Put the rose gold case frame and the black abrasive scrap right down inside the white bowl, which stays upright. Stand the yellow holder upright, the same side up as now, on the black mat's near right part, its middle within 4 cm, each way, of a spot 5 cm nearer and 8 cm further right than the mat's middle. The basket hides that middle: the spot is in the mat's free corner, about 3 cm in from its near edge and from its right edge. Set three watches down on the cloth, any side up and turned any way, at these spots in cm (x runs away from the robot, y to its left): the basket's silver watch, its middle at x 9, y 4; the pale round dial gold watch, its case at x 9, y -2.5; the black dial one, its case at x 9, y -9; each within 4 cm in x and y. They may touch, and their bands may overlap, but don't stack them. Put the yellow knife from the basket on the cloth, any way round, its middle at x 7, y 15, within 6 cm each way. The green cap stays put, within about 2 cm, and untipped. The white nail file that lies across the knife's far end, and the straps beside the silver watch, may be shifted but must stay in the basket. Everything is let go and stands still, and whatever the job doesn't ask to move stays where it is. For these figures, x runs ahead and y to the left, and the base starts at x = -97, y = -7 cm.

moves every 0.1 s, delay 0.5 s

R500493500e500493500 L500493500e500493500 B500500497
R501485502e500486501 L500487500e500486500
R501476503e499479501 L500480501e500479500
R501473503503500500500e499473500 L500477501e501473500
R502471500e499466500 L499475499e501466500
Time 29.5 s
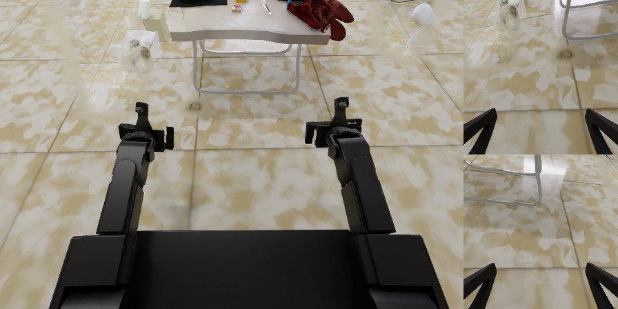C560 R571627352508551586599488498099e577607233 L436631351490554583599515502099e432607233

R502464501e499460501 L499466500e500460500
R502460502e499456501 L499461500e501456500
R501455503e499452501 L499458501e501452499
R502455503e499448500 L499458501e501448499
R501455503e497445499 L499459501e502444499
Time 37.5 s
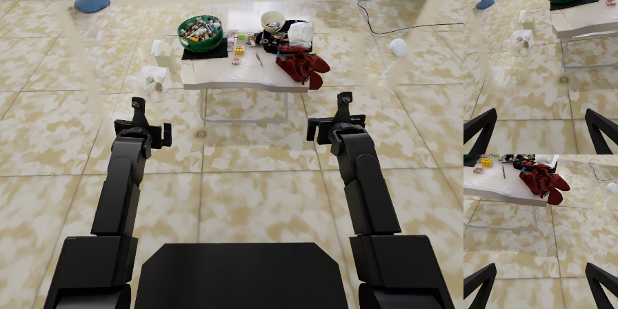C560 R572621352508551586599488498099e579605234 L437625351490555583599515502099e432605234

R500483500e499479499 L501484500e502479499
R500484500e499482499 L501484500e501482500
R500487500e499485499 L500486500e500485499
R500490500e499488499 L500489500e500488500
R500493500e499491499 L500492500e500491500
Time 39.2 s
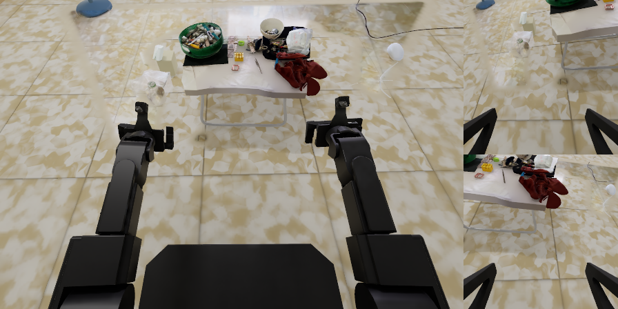C560 R573624356507551586599488499099e580605238 L438629354489555583599515503099e435605237

B520502500
B520502500
B521502500
B521502500
B521502500
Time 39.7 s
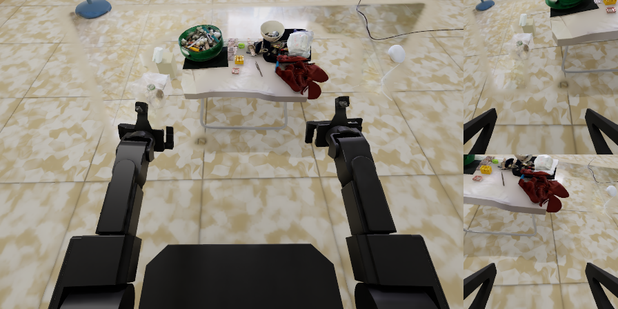C561 R566630355506550586599488500099e574611237 L432635352488555583599515504099e429611234

B521502500
B520501500
B520501500
B520501500
B520502500
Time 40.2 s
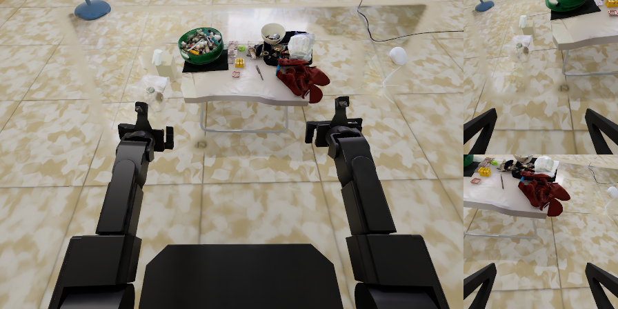C560 R574626353508550586599488498099e580607234 L440631352490555583599515502099e435607235

B520502500
B520502500
B520502500
B520502500
B521502500
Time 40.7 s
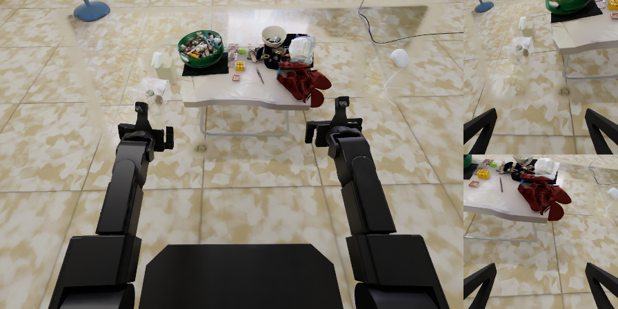C560 R573627352508551586599488498099e579608234 L438632351490555583599515502099e434608234

B521502500
B521501500
B521501500
B520501500
B520502500
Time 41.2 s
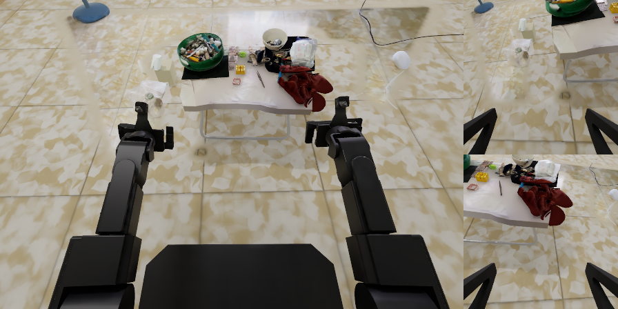C560 R572628354507551586599488499099e579609236 L437633352489555583599515503099e434609234

B520502499
B520502500
B520502500
B520502500
B520502500
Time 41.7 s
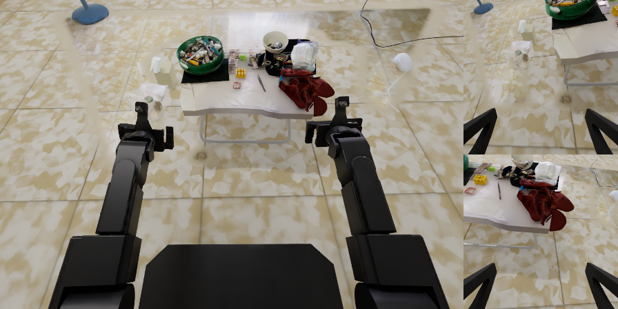C560 R573626355507551586599488499099e580607236 L438630353489555583599515503099e435606235

B520502500
B521501500
B521501500
B521501500
B521502500
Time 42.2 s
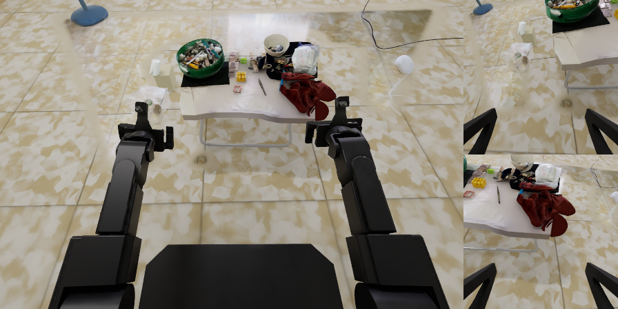C560 R568629350508551586599488497099e573610231 L433634350491555583599515501099e428610232

B520502500
B520502500
B520502500
B520502500
B520502500
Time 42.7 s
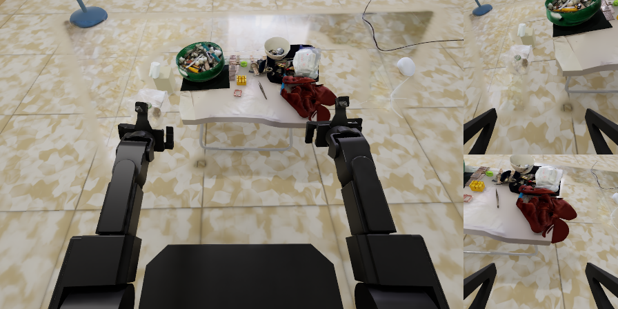C560 R575627352507551586599488499099e582607233 L440631350489555583599515503099e437607232

B520502500
B520502500
B520501500
B521501500
B521501500
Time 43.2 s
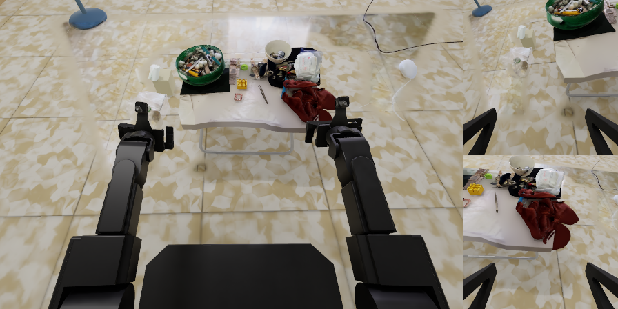C560 R576626357508551586599488498099e583606238 L442630356490555583599515502099e437606238

B521502500
B520502500
B520502500
B520502500
B520502500
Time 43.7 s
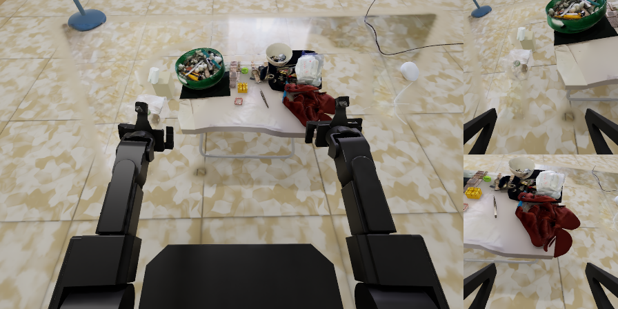C560 R570624350508551586599488498099e576604232 L435628349490555583599515502099e431604232

B520502500
B520502500
B520501500
B521501500
B521501499
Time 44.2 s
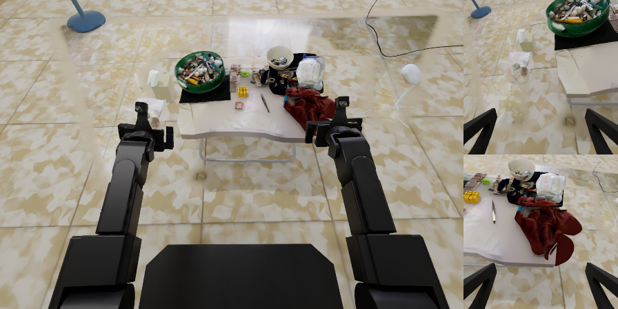C560 R576629350508551586599488498099e582609231 L441633349490555583599515502099e436609232

B521502500
B521502500
B520502500
B520502500
B520502500
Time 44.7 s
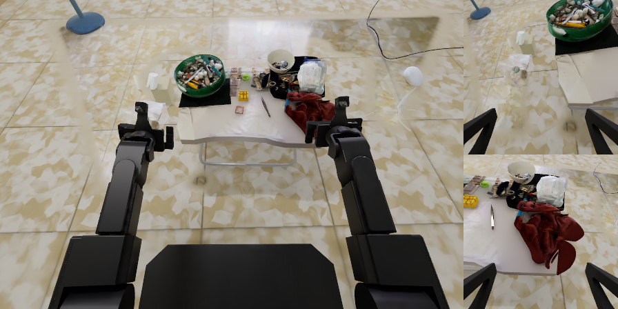C560 R573622354507551586599488498099e580603236 L438627353489555583599515503099e435603235

B520502500
B520502500
B520501500
B521501500
B521501500
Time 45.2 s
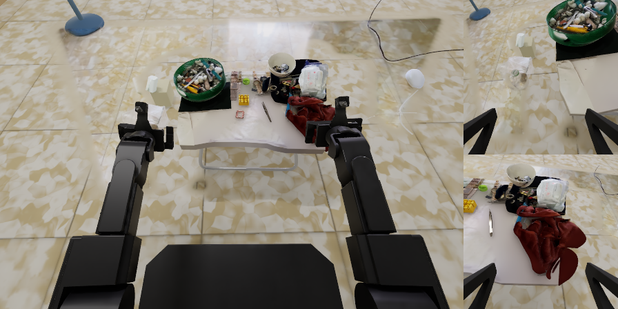C560 R572625353507551586599488499099e580606235 L437630350489555583599515503099e435606233

B521502500
B520502500
B520502500
B520502500
B520502500
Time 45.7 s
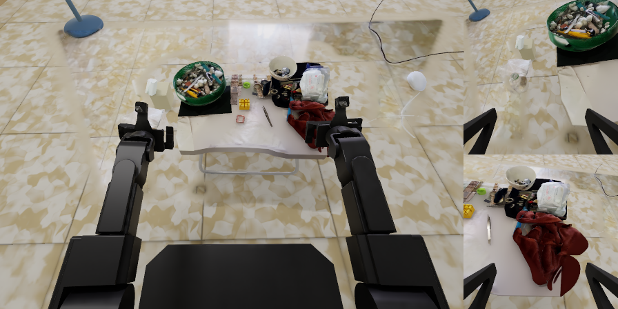C560 R573625354506551586599488500099e581606236 L438630351488555583599515504099e436606233

B520502500
B521502500
B521501500
B521501500
B520501500
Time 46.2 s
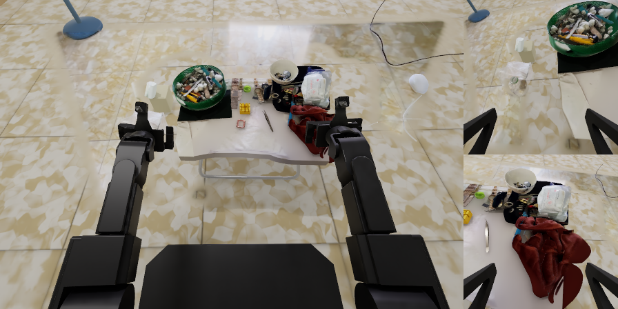C560 R574625354507551586599488498099e580606235 L439630352490555583599515503099e435606235

B520502500
B520502500
B520502500
B520502500
B520502500
